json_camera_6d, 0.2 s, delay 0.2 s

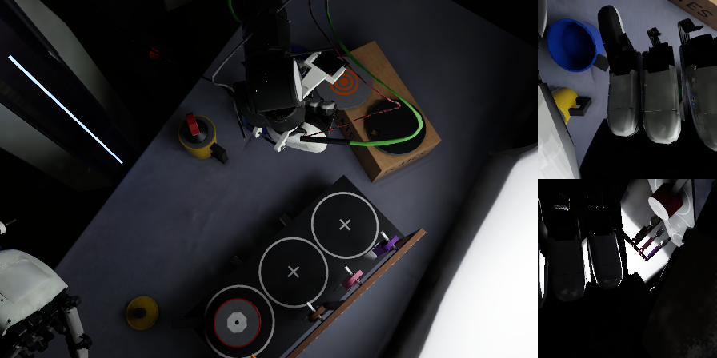R -299 216 595, 30 41 86, -84 -31 45, 90, tips 39 129 71, 43 10 79, 22 74 7, 36 73 -8, 46 74 -26. L 60 -165 751, -31 -62 71, 28 66 70, 41, tips 47 -102 67, 47 -34 70, 24 -71 8, 36 -69 -6, 50 -67 -21. Camera 833, 0 -28 -96
{"right": {"position": [-0.299, 0.216, 0.595], "rotation": [-0.447, 0.858, -0.255, -0.841, -0.306, 0.445], "gripper": 0.090, "thumb": [0.039, 0.129, 0.071], "index": [0.043, 0.010, 0.079], "middle": [0.022, 0.074, 0.007], "ring": [0.036, 0.073, -0.008], "little": [0.046, 0.074, -0.026]}, "left": {"position": [0.060, -0.165, 0.751], "rotation": [0.907, -0.421, 0.031, 0.281, 0.658, 0.699], "gripper": 0.041, "thumb": [0.047, -0.102, 0.067], "index": [0.047, -0.034, 0.070], "middle": [0.024, -0.071, 0.008], "ring": [0.036, -0.069, -0.006], "little": [0.050, -0.067, -0.021]}}

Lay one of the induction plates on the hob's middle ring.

{"right": {"position": [-0.299, 0.216, 0.595], "rotation": [-0.446, 0.858, -0.255, -0.842, -0.306, 0.445], "gripper": 0.095, "thumb": [0.039, 0.129, 0.071], "index": [0.043, 0.010, 0.079], "middle": [0.022, 0.074, 0.007], "ring": [0.036, 0.073, -0.008], "little": [0.046, 0.074, -0.026]}, "left": {"position": [0.080, -0.141, 0.782], "rotation": [0.968, -0.252, -0.007, 0.139, 0.510, 0.849], "gripper": 0.039, "thumb": [0.047, -0.102, 0.067], "index": [0.047, -0.034, 0.071], "middle": [0.024, -0.071, 0.008], "ring": [0.036, -0.069, -0.006], "little": [0.050, -0.067, -0.021]}}
